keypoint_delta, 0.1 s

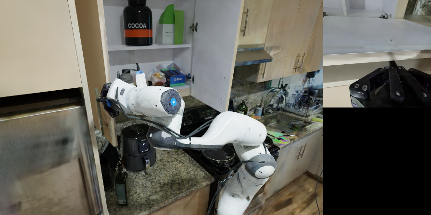R -235 241 661, -76 20 62, 16 98 -12, 0. Camera 1047, 0 38 92, 100 0 0

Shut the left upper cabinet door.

R519498512500488501500497501
